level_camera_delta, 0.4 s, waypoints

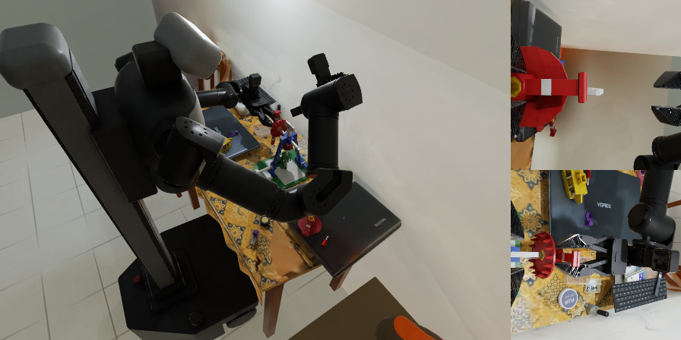R 147 628 846, -36 70 62, 86 0 50, 25. L 84 777 959, 49 0 -87, -87 -8 -49, 24. Camera 959, 0 74 67, 100 0 0

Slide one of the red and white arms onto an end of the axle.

R501500500499500499501 L503500493500500500476
